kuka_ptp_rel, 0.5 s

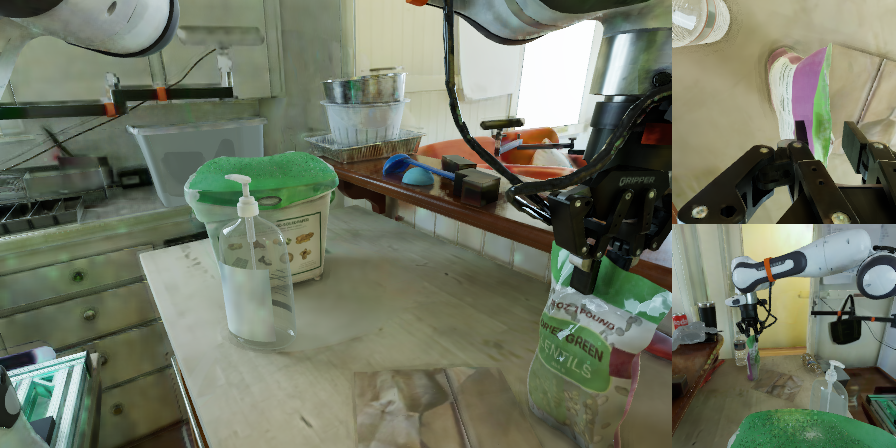R joints -14 35 -15 -69 6 99 -106, 643 -293 192, -8 0 -100, -98 20 7, 33. Camera 271 -499 386, 38 86 -35, 91 -42 -3

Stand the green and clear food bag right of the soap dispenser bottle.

PTP_REL {A1 -0.18, A2 -0.05, A3 0.35, A4 -0.10, A5 -0.32, A6 0.21, A7 -0.02}
GRIP(0.0)
